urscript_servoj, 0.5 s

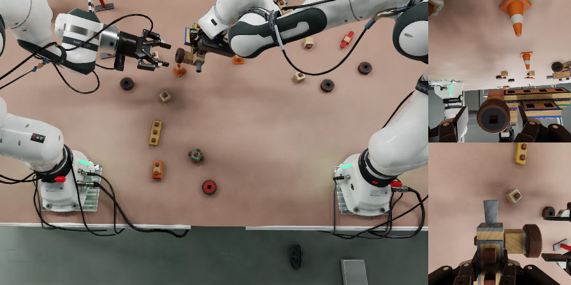R joints 13 26 44 -113 -8 153 -125, 381 61 191, 0 43 -90, -2 90 43, 32. L joints -13 3 -11 -148 -96 121 -28, 368 171 180, -2 -92 -39, 100 -5 5, 67. Camera -264 -1 1123, 31 1 -95, 1 -100 0
servoj([0.2222, 0.4576, 0.7622, -1.9774, -0.1329, 2.6774, -2.1759]) # right
rq_move(164) # right
servoj([-0.2219, 0.0610, -0.1837, -2.5854, -1.6710, 2.1183, -0.4820]) # left
rq_move(63) # left

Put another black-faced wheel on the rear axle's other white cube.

servoj([0.2234, 0.4576, 0.7612, -1.9774, -0.1329, 2.6774, -2.1758]) # right
rq_move(255) # right
servoj([-0.2094, -0.1921, -0.2770, -2.7115, -1.0289, 2.5276, -1.1490]) # left
rq_move(6) # left
